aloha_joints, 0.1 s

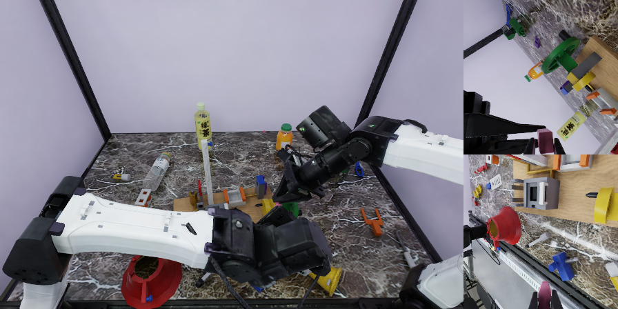R joints 46 80 71 -52 -25 41, 191 -112 205, 1 63 -78, 16 -77 -62, 10. L joints -90 120 105 -37 -54 75, 141 -109 203, 81 -36 -47, -17 63 -76, 16. Camera -171 -6 653, 76 1 -65, 0 -100 -1
[-1.571, 2.097, 1.825, -0.640, -0.950, 1.308, 0.17, 0.808, 1.402, 1.245, -0.899, -0.444, 0.722, 0.10]

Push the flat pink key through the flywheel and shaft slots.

[-1.569, 2.091, 1.812, -0.618, -0.944, 1.322, 0.00, 0.808, 1.402, 1.246, -0.899, -0.443, 0.722, 0.00]
